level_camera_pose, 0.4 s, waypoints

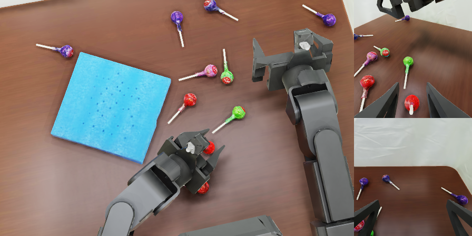R 198 943 383, -19 39 90, 98 1 20, 99. L 66 991 196, 67 43 61, 67 0 -74, 40. Camera 1055, 0 97 24, 100 0 0
R550736346481539590598501520099 L517748299567543561567500426040

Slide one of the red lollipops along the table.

L512739294567543561567500426041
